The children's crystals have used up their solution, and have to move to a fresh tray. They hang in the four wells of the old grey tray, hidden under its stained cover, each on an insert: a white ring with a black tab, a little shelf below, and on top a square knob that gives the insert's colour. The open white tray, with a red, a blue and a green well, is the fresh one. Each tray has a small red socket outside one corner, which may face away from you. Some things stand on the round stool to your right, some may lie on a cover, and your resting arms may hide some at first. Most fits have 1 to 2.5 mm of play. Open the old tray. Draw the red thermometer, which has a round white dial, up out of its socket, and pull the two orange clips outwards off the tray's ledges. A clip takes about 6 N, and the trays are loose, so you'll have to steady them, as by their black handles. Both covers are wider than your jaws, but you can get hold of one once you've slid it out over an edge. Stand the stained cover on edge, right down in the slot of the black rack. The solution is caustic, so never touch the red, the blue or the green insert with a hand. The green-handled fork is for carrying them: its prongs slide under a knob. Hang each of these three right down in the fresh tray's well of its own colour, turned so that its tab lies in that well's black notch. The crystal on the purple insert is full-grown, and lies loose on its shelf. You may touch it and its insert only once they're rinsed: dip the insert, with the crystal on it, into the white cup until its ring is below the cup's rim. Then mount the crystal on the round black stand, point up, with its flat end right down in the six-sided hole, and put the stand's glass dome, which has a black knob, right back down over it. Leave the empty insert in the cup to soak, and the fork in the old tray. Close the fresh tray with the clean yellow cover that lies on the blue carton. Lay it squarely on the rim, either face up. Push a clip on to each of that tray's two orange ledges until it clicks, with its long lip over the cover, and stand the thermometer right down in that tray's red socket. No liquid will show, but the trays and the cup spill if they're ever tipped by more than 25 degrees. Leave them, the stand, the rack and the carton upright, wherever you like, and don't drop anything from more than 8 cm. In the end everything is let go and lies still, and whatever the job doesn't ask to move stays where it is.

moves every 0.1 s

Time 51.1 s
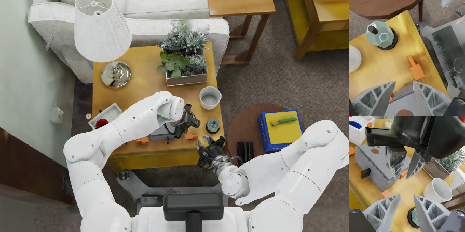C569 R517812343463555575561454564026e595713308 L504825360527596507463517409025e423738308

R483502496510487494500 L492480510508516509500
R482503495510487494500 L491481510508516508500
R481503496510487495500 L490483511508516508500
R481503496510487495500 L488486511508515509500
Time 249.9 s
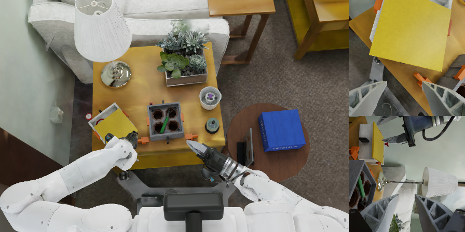C569 R504803338418500558500400500030e605749253 L440826340489594533560480577049e387731271

L502493507488505510500
L501493507490504510500
L500494506492504510500
L500495506493504510500e517497532
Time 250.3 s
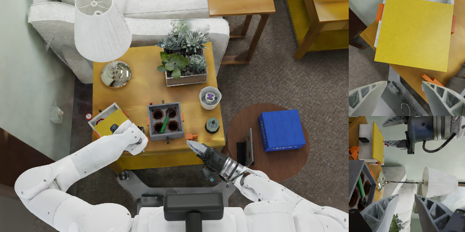C569 R504803338418500558500400500030e605749253 L440824341478595521566498575049e393735281

L498494506495503511500e517492533
L496491509498502513500
L496490509500502512500
L494487510502503513500
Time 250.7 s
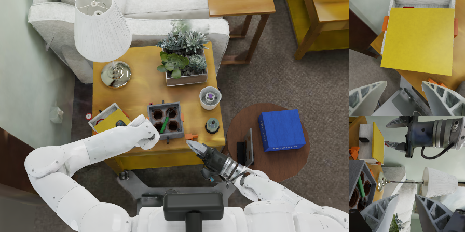C569 R504803338418500558500400500030e605749253 L438822342462591516567515573049e399728295

L495490510508504507500e507470519
L497493509512506500500
L499500500507505496500
L502505495502505495500e489490491
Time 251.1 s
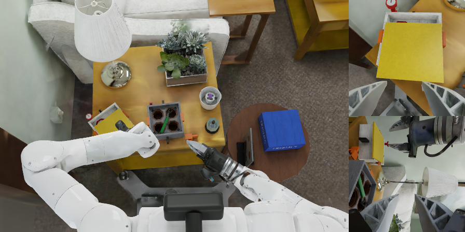C569 R504803338418500558500400500030e605749253 L438820345464589529572506569049e398721296

L504506495501505494500e491489492
L502505496501505494500
L501504497501504495500
L500503496
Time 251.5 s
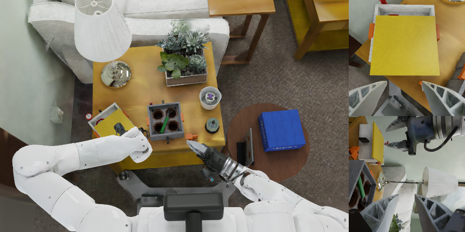C569 R504803338418500558500400500030e605749253 L439822344473590533576499565049e395718293

L500502497
L501501498
L500501498
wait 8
L499511503
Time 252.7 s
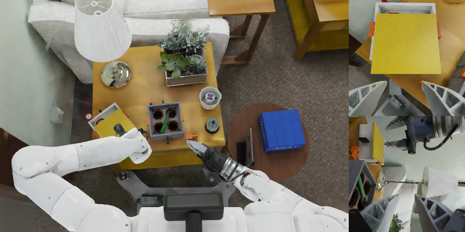C569 R504803338418500558500400500030e605749253 L439822343473591533577499564049e394718292

L497522506
L495528505
L496528505
L497517502
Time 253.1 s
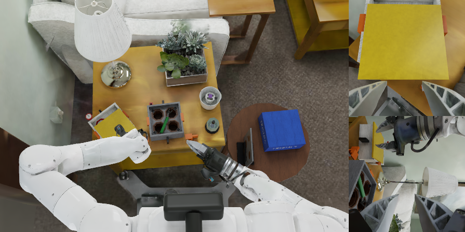C569 R504803338418500558500400500030e605749253 L438832346473591533577499564049e397722294

L498512501
L500512501e506503506
L498509502e505501506
L496502505
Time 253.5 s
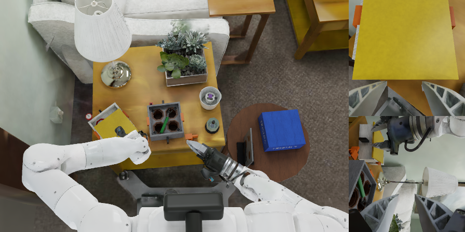C569 R504803338418500558500400500030e605749253 L438837346473591532577500564049e398723295

L495498509
L493497509
L492496510
L492496510
